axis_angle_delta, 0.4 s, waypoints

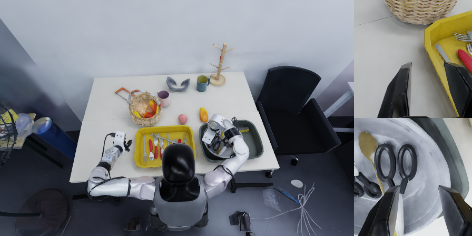R 315 -195 114, 5 0 -100, 57 82 3, 38. L 306 272 120, 78 -25 -57, -29 -96 1, 33. Camera -191 19 1071, 55 -2 -83, -4 -100 0

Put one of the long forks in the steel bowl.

right position: 1.0 9.9 -0.9; rotation: 0.43 0.11 -0.90 32.3; gripper: 3.0
left position: 0.0 0.0 0.0; rotation: -0.49 0.85 0.21 0.1; gripper: 3.2
